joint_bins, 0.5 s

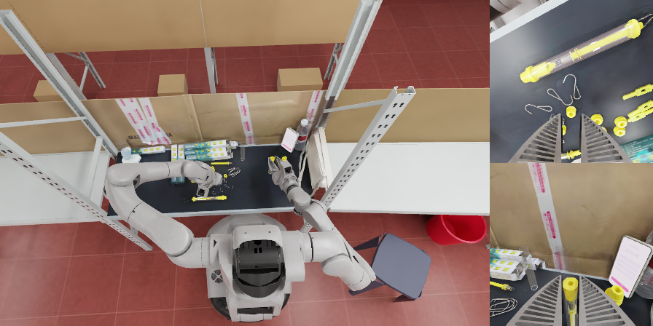R joints -94 -35 -9 -141 39 -40 -23, 516 -132 164, 87 24 -44, 26 -97 -1, 22. L joints -29 56 132 -120 61 -24 -38, 462 157 53, 31 -14 -94, 42 91 0, 26. Camera -173 45 1453, 46 -2 -89, -5 -100 0

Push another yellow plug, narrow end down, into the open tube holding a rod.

127 127 127 131 126 132 130 35 128 128 128 128 128 128 128 60
